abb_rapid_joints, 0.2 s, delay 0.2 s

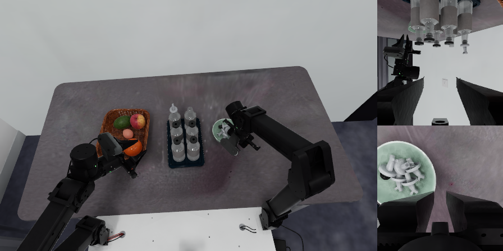R joints 16 91 65 -53 11 -111, 313 -251 95, 18 -10 -98, -79 -61 -8, 17. L joints -19 44 37 -15 29 12, 238 131 250, 57 -74 -34, 79 61 0, 50. Camera -93 -15 920, 51 -3 -86, -9 -100 -1
T_ROB_R: MoveAbsJ [16.1,91.5,64.6,-52.7,11.3,-111.1], vmax, fine, tool0;
T_ROB_R: g_MoveTo 17.4;
T_ROB_L: MoveAbsJ [-18.9,44.0,36.6,-15.0,29.0,12.3], vmax, fine, tool0;
T_ROB_L: g_MoveTo 49.9;

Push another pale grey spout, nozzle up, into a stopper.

T_ROB_R: MoveAbsJ [17.0,90.9,63.9,-53.9,12.1,-120.1], vmax, fine, tool0;
T_ROB_L: g_MoveTo 50.0;
